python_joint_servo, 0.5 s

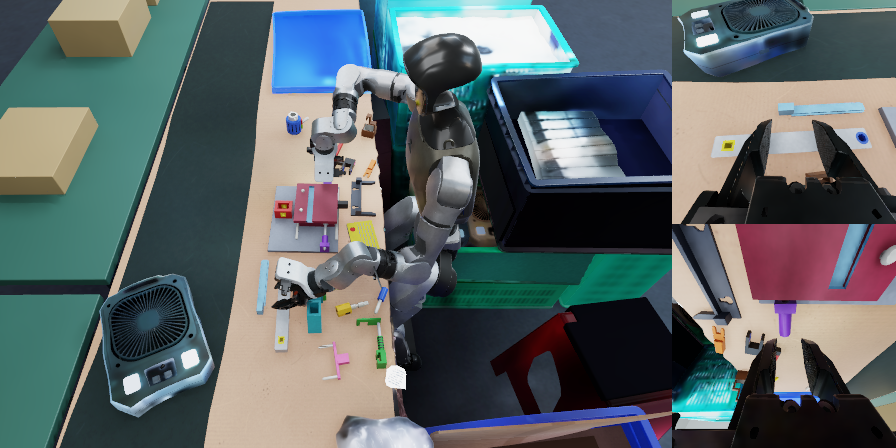R joints -85 -46 86 -21 6 88 71, 242 -147 67, -2 -25 -97, 100 -7 0, 25. L joints -26 27 15 -8 -7 65 -22, 369 241 60, 79 -7 -61, -9 -100 -1, 44. Camera 260 737 948, -3 -61 -79, -100 5 0
right.servo_j([-1.489, -0.810, 1.504, -0.373, 0.104, 1.528, 1.247])
right.gripper.move(0.025)
left.servo_j([-0.454, 0.469, 0.268, -0.147, -0.124, 1.129, -0.377])
left.gripper.move(0.044)

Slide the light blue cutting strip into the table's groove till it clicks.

right.gripper.move(0.026)
left.servo_j([-0.481, 0.434, 0.270, -0.071, -0.105, 1.073, -0.340])
left.gripper.move(0.045)
